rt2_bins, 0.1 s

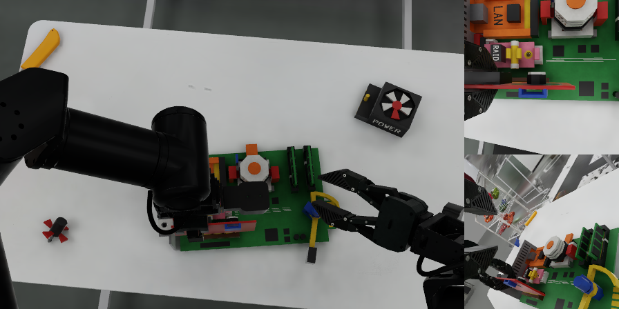R 376 -91 233, 39 81 -44, -83 10 -54, 41. L 325 127 90, 0 0 -100, -99 -17 0, 19. Camera 128 38 1158, 31 3 -95, 10 -99 0

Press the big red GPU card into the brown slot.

0 128 128 128 128 128 128 151 128 128 127 128 128 128 239
